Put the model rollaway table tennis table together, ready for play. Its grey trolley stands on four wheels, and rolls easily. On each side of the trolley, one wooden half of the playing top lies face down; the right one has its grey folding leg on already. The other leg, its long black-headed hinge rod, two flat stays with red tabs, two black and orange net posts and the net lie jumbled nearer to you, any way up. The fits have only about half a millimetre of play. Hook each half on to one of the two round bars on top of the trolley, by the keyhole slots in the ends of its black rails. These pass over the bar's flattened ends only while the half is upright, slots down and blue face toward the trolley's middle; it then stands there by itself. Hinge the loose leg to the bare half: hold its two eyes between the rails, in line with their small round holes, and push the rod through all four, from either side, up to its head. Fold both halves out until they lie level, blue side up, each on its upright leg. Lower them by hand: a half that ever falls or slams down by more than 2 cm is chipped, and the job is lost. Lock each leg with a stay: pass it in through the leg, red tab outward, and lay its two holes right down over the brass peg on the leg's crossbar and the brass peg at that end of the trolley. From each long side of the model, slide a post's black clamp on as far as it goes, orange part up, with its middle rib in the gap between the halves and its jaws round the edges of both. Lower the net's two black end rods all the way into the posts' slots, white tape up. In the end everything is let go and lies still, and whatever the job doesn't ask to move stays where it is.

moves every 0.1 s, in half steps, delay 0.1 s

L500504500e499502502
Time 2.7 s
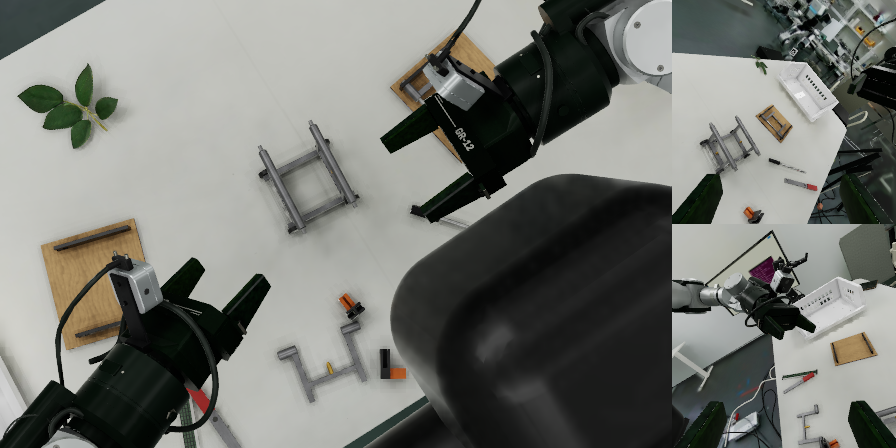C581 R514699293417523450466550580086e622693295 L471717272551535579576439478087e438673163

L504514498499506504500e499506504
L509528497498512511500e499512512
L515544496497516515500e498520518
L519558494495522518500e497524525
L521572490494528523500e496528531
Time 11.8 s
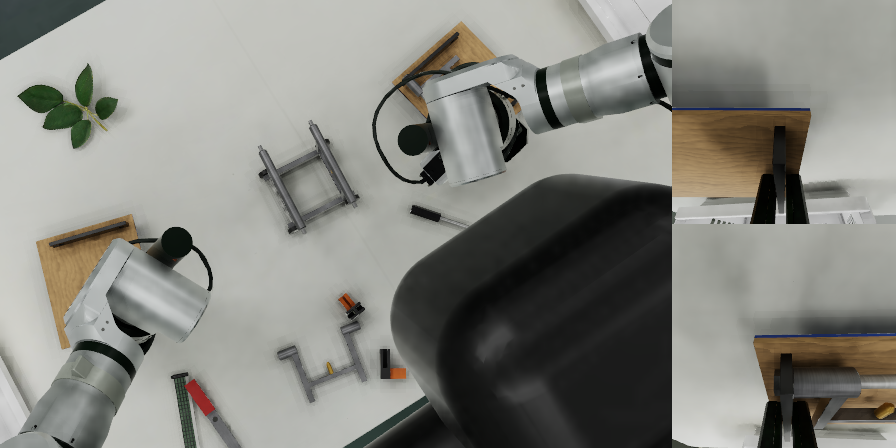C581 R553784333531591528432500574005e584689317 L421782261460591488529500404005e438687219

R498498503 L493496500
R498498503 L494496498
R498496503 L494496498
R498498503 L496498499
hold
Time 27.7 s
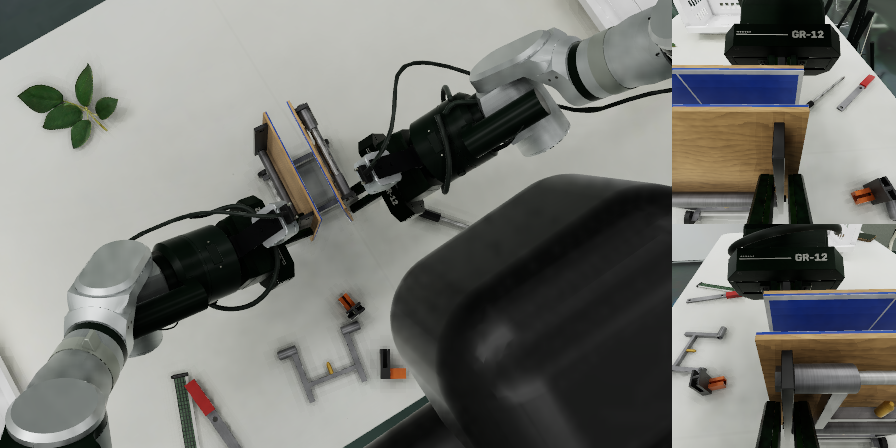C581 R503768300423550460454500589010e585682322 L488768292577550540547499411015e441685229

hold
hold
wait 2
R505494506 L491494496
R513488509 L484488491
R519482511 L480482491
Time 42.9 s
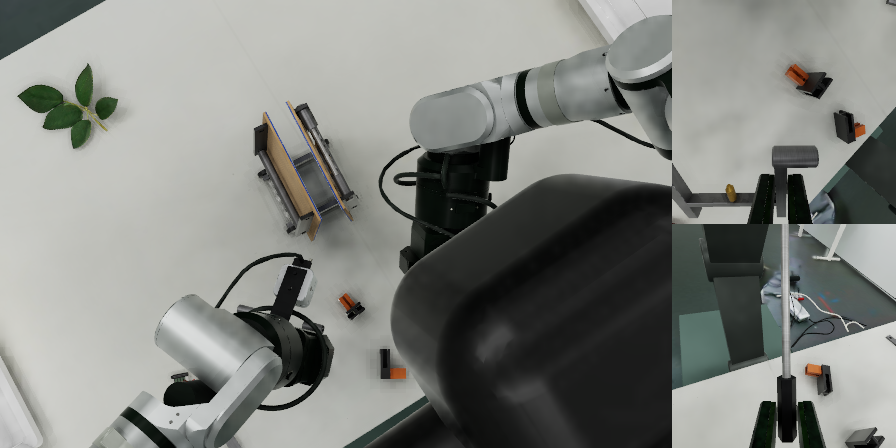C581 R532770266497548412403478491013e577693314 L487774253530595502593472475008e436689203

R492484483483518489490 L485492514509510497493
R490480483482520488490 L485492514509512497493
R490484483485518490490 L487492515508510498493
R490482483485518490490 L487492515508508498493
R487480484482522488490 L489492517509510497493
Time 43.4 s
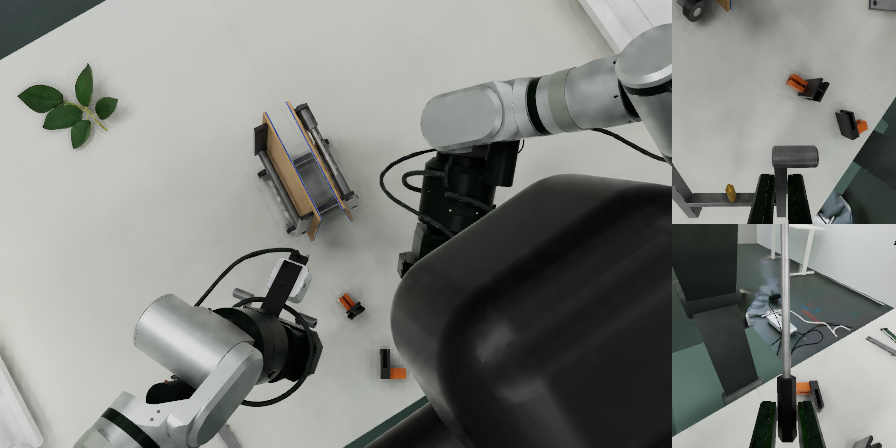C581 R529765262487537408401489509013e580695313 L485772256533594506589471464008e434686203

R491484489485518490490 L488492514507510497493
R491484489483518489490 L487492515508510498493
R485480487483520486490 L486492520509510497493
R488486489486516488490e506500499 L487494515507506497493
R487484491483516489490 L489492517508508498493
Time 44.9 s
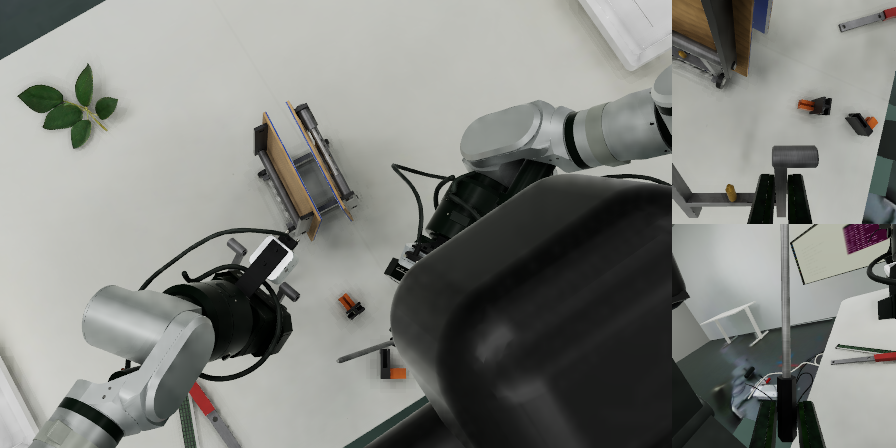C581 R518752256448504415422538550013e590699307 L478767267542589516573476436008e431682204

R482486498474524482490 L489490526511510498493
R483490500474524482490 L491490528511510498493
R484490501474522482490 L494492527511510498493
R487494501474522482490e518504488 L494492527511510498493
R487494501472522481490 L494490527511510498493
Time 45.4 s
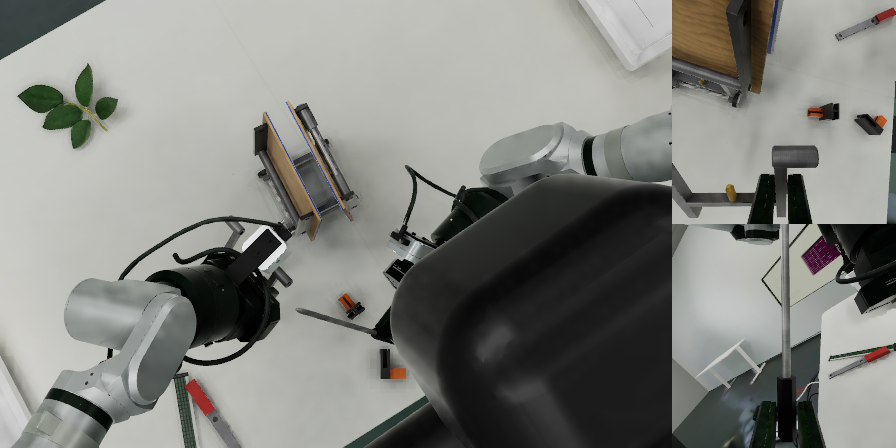C581 R512748257431495428441562552013e596701303 L476765272546587519566481428008e431681206

R491500499472522481490 L492490529511508498493
R491500499472522484490 L494492527511508498493
R493500500472522484490 L494492527510508500493
R493502500471522482490 L494490527510508500493
R496504499471522482490 L495490528510508500493
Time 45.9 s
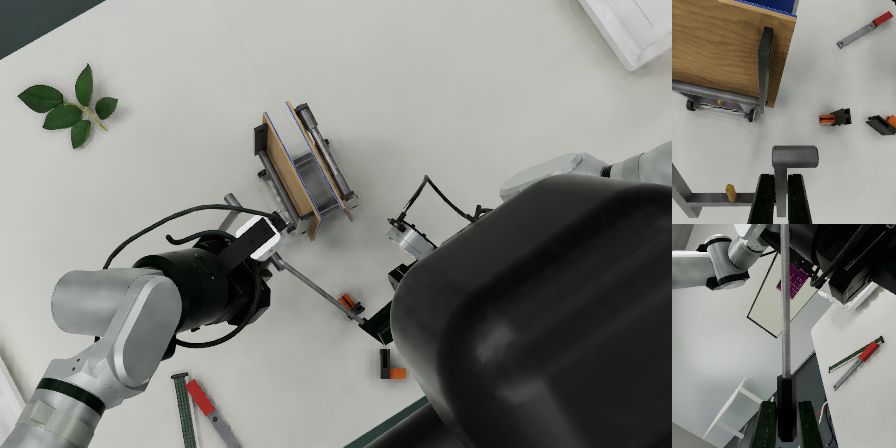C581 R510748258417491445463582544013e601703298 L474763278549584523560487421008e432682208

R496506499471522482490 L494492527508508498493
R498508496470522484490 L496492527508508498493
R499510494471522485490 L495492528510508500493
R501512491471522485490 L498492528508508498493
R501512491471522485490 L497494525508506498493
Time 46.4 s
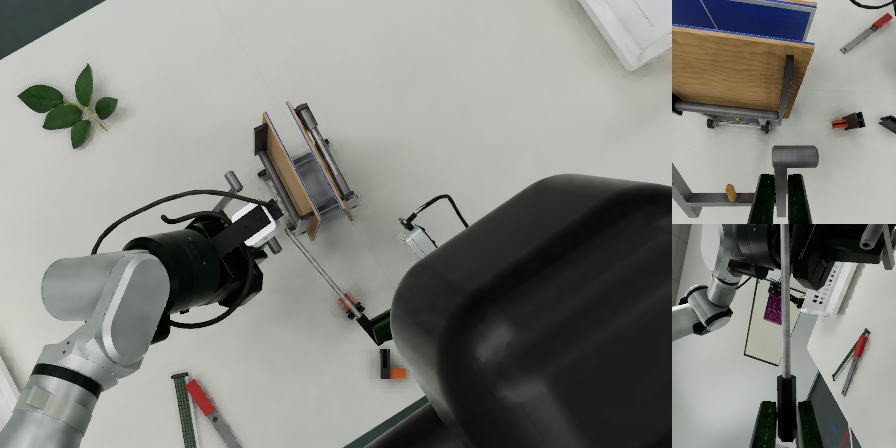C581 R509750258407493465483595527013e607705291 L473762284551582526553493416008e433683211

R503508492482514490490 L499494519506502499493
R502506489486510493490 L500496514503502499493e499494512
R501508488485512494490 L500494517506504499493
R502510482483512493490 L499496516504504501493
R503510488486510493490 L499498512
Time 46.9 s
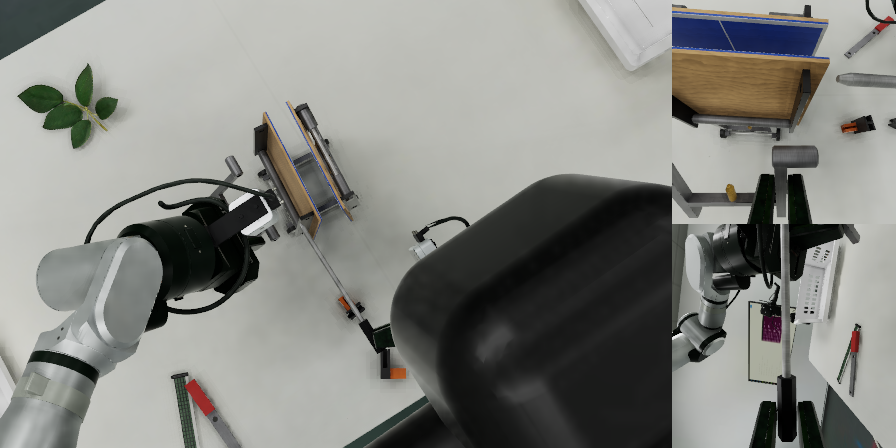C581 R509752255403496478493599512013e610707283 L472761288552581527551496414008e434683214

R501508491487510494490 L503496514503502499493
R500506493489510495490 L503496514506504499493
R500506493491508496490 L503496514506504499493
R501504496491506496490 L503496514
R499504497495504497490 L503496509
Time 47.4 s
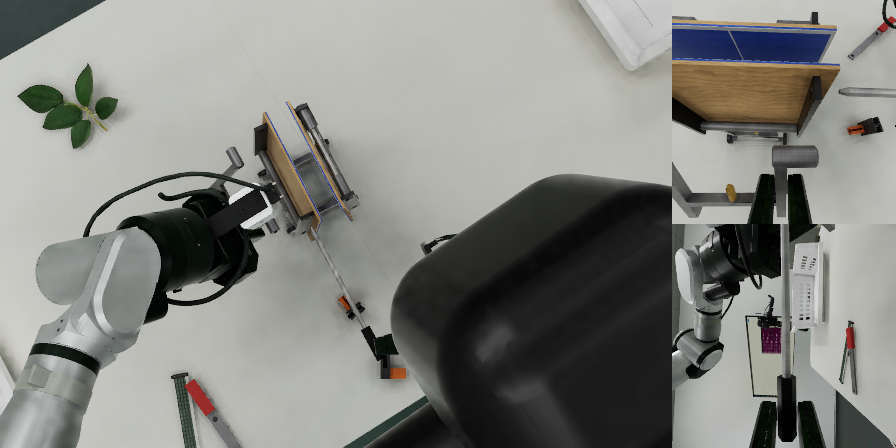C581 R509754254401499485498600502013e612708278 L472761291553580528549498413008e435684215

R498502499 L504496508
R497500501 L505498506
R499500502 L508498506
R498500503 L508500506
R498500503498502499490 L508500506
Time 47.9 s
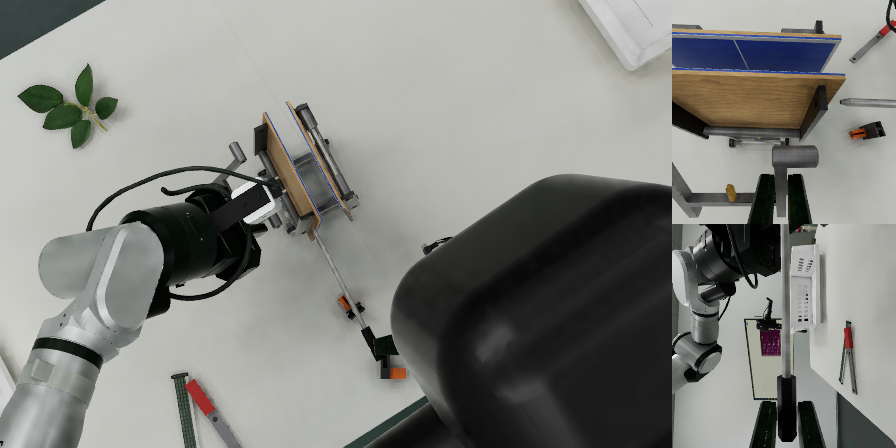C581 R509754254401500487500600501013e612708277 L473760292553580528549498413008e435684216

R498500503 L507500507503502499493
L507500507
R499500502 L505500506
L507500505
L507500505
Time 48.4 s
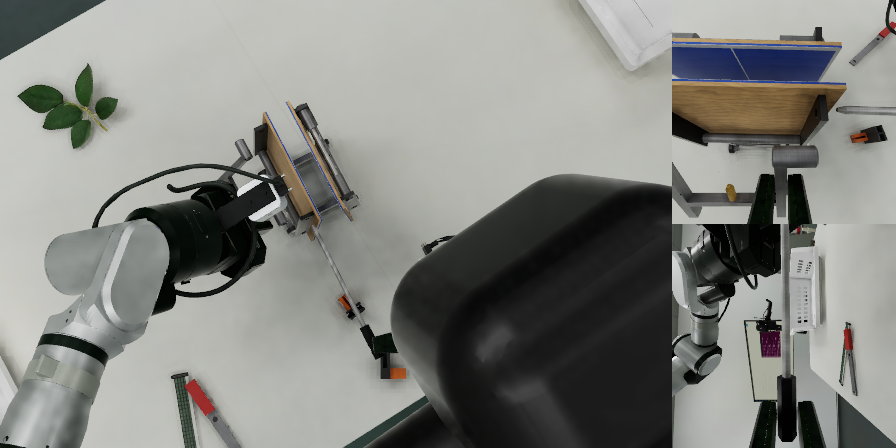C581 R509754254401500487500600500013e612708277 L475761293554579529548499412008e436685217

L508500506
L510500507
L507500505
hold
hold
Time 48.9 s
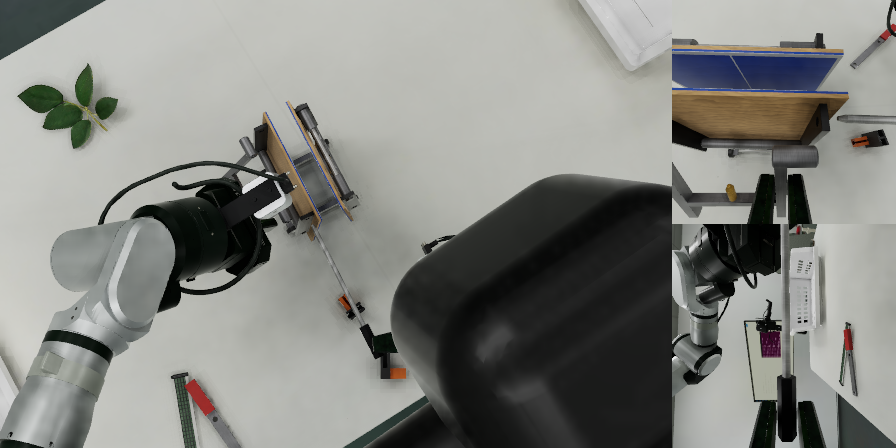C581 R509754254401500487500600500013e612708277 L476761294554579529548499412008e436685218

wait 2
R497500501 L503500502
R496500502 L505500503
R495500504 L506500502
R497502505500498500490 L506502502
L508502503
L508500503
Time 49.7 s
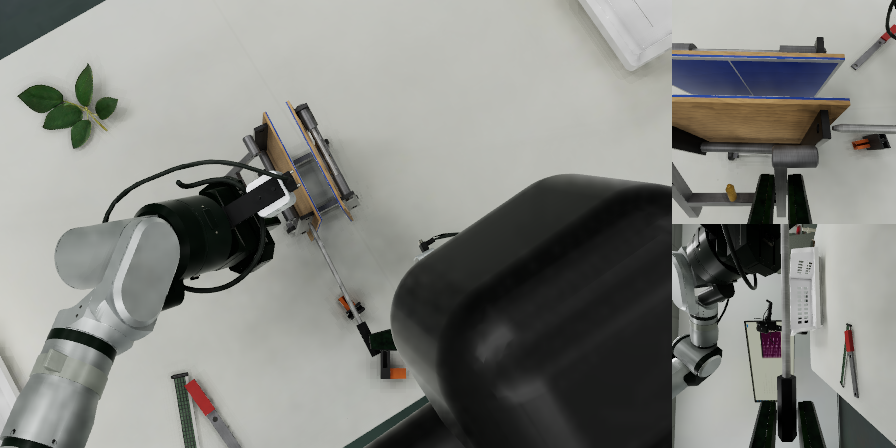C581 R508754255401500487500600500013e612708278 L477761294554579529548499412008e436685218

L506500502
L506500499
L506500499500502500493
L506500499500504500493
L506502502
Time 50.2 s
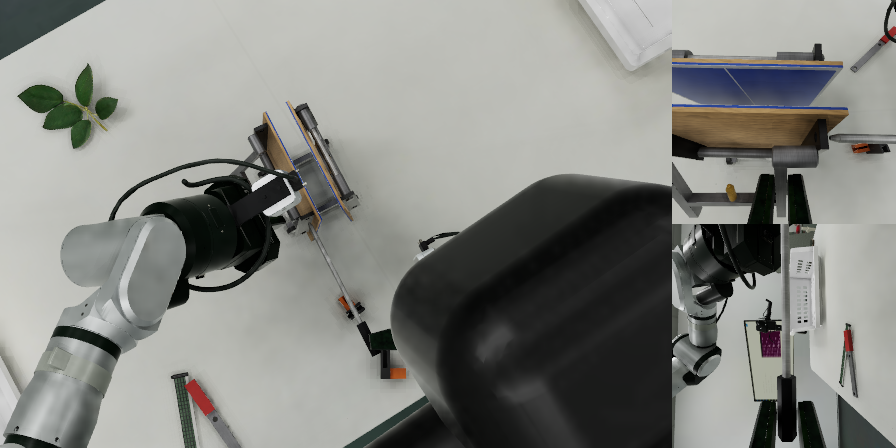C581 R508754255401500487500600500013e612708278 L479761295554579529547499412008e437685219

L506502502500504500493
L506502502
L506500502
L506500502
L508502503
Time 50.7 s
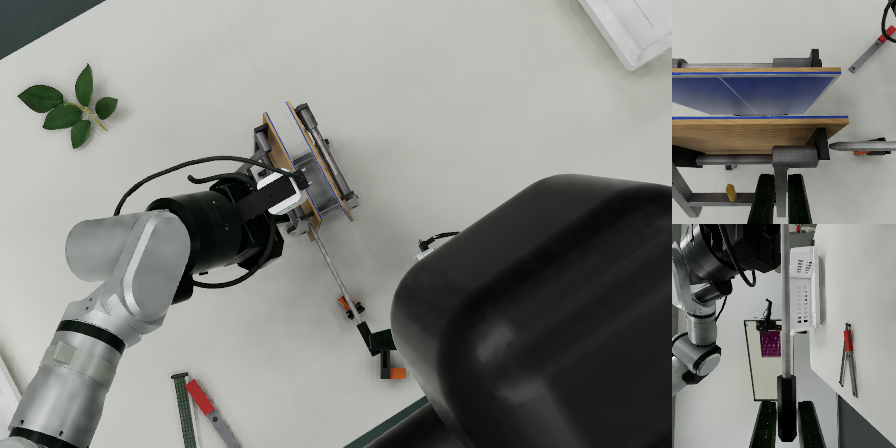C581 R508754255401500487500600500013e612708278 L480761295554579528546500411008e438686220

L506502502
L504502501
L504500501
hold
hold
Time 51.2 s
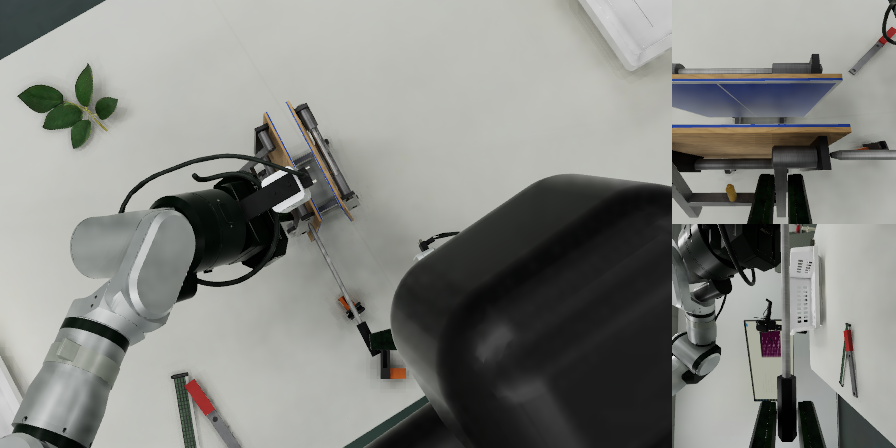C581 R508754255401500487500600500013e612708278 L481761296554579528546500411008e438686221

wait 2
R499500502
R499500504
R498500506
R497500508
R497500508502500501490 L500500500502500501493
R497500508
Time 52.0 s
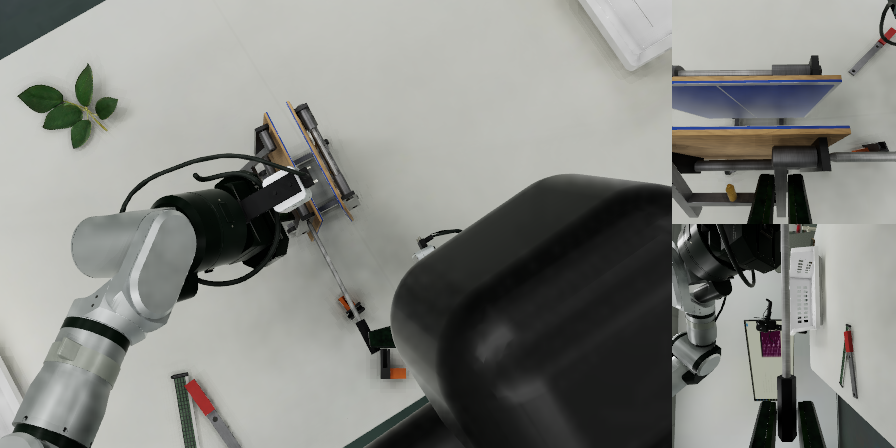C581 R508754256401500486500600500013e611708279 L482761296554579528545500411008e438686221

R495500507
R495500507
R495500507
R497500508
R496500509
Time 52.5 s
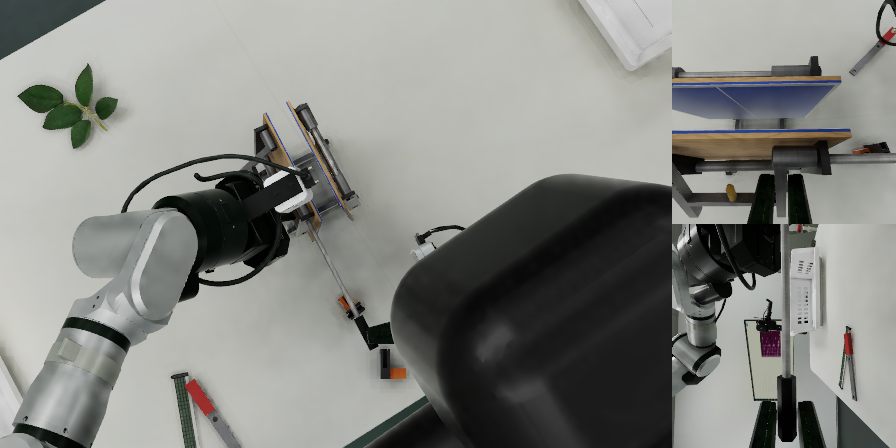C581 R507755257401500486500600501013e611708280 L482761296554579528545500411008e438686221

R495500511
R496500509
R495500507
R495500507
R495500507
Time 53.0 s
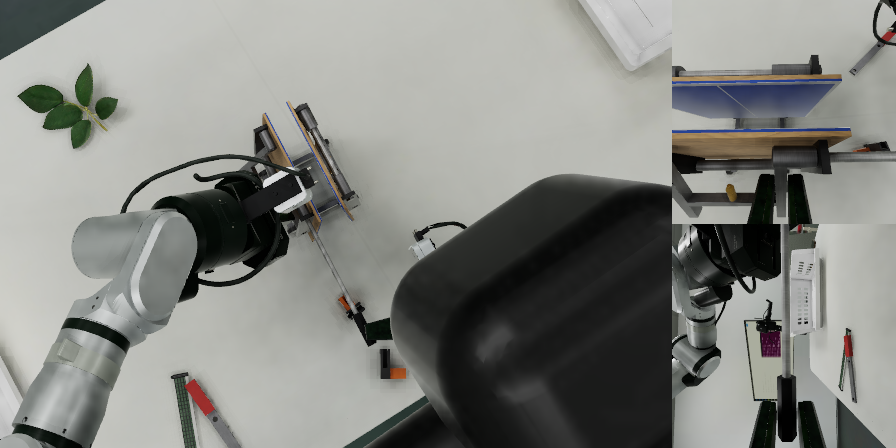C581 R507755258401500486499600501013e610708280 L481761296554579528546501411008e438686221

R497500505
R497500505
R498500503
R499500502
hold
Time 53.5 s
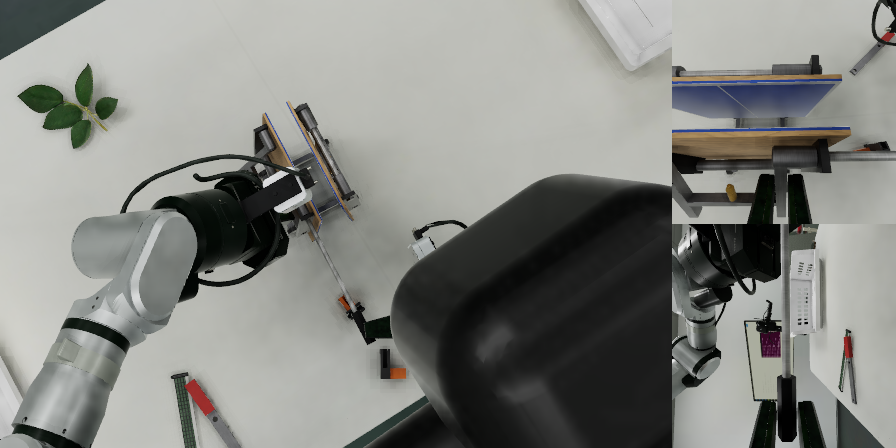C581 R506755259401500486499600501013e610708280 L481761296554579528546501411008e438686221

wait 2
R499500502
R499498504 L500502500501498498493
R496498509
R494500515
R490500522
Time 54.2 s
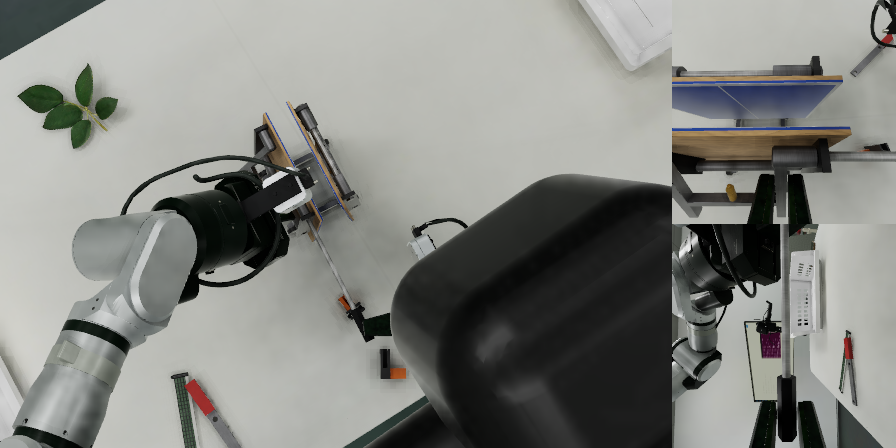C581 R506754260401500486500600500013e610708281 L481761296554579529546501411008e438686220

R489500526
R488500528
R488500528
R492500519
R493500517
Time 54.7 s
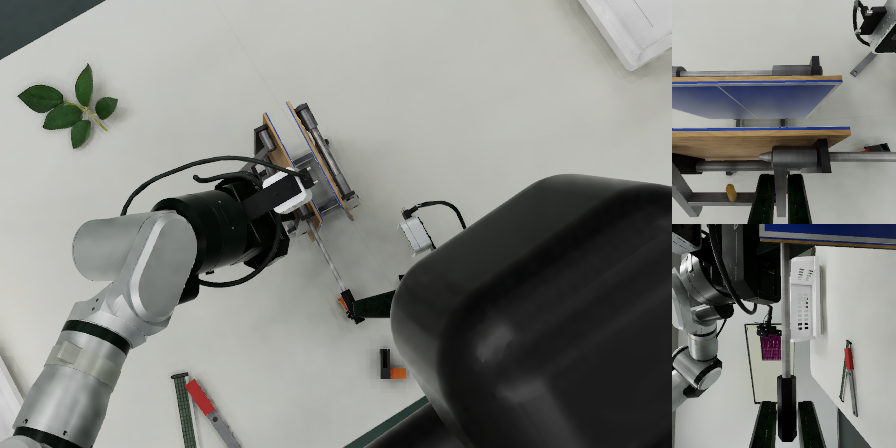C581 R503754265401500486500600500013e607708284 L482761296554579529546501411008e438686220

R491500520
R491500520
R493500517
R493500517
R492500519
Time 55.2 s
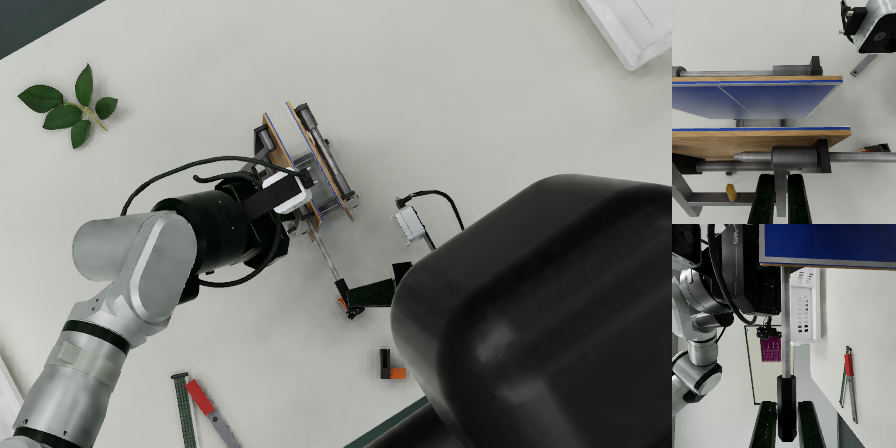C581 R501754268401500486500600500013e606708286 L482761296555579529546501411008e438686220

R494500515
R494500515
R494500515
R494500515
R494500515
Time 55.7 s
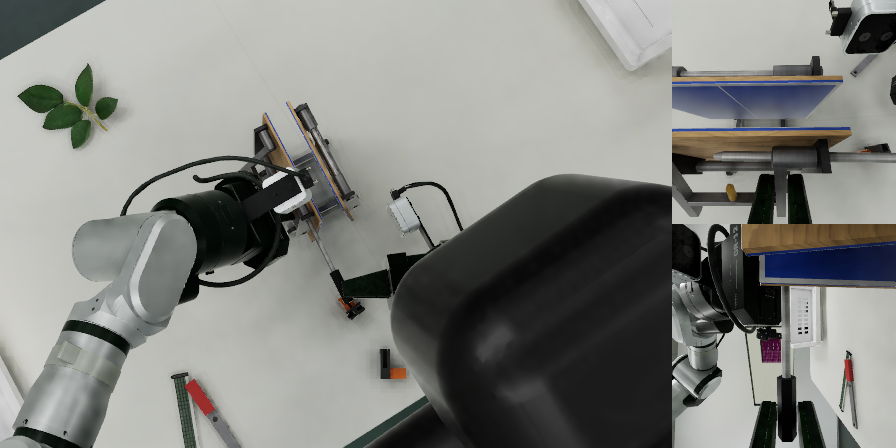C581 R500754271401500486500600500013e604708287 L481761296554579529546501411008e438686220

R494500515
R497500512
R498500511
R497500512
R497500512
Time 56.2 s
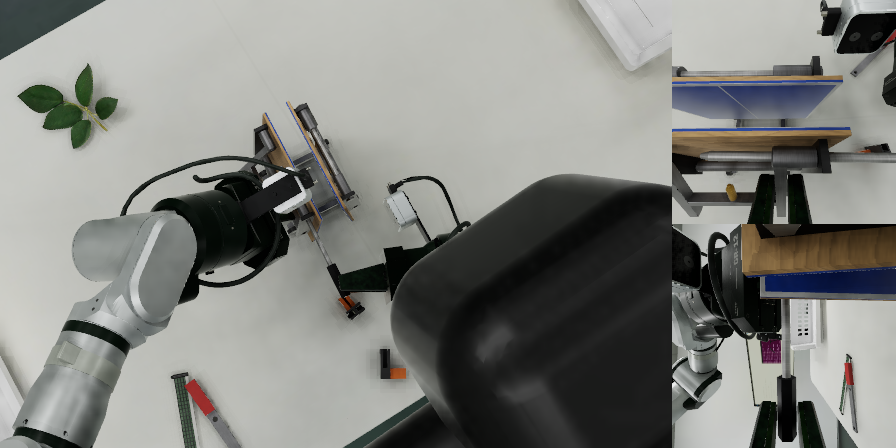C581 R499754273401500486500600500013e604708288 L481761296554579529546501411008e438686220

R497500512
R497500512
R497500512
R497500512
R498500511
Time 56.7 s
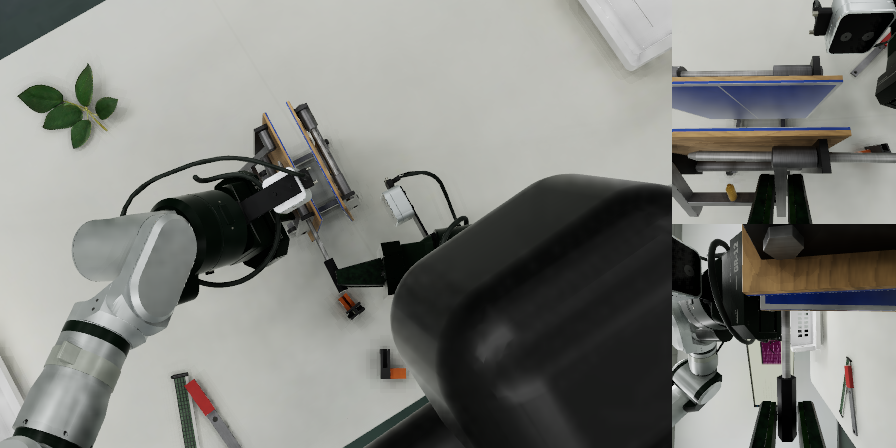C581 R498754274401500486500600500013e603708289 L481761296554579529546501411008e438686220

R498500511
R497500512
R497500512
R498500511
R500500507
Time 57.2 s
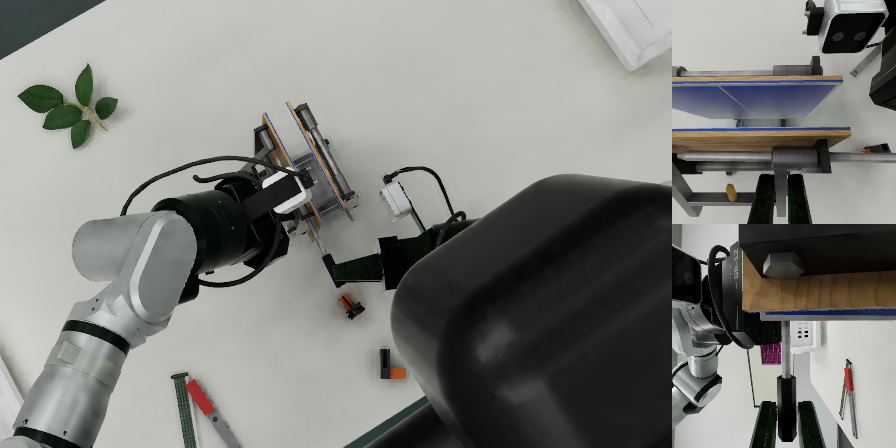C581 R497754275401500486500600500013e602708290 L481761296554579529546501411008e438686220

R498500506
R499500504
R501500506
R499500504
R499500504
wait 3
